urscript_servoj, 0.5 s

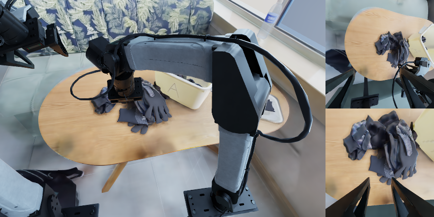R joints 46 107 89 -55 18 40, 329 33 135, 42 -1 -91, 4 -100 3, 48. L joints 9 94 107 -82 17 -3, 351 239 282, 39 -23 -89, 11 -95 29, 97. Camera -92 5 544, 66 -16 -74, -15 -99 8
servoj([0.7986, 1.8703, 1.5595, -0.9608, 0.3099, 0.7011]) # right
rq_move(131) # right
servoj([0.1652, 1.6395, 1.8659, -1.4240, 0.2919, -0.0604]) # left
rq_move(2) # left

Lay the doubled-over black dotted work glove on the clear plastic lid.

servoj([0.8712, 1.9970, 1.5637, -0.8660, 0.4182, 0.9101]) # right
rq_move(129) # right
rq_move(1) # left
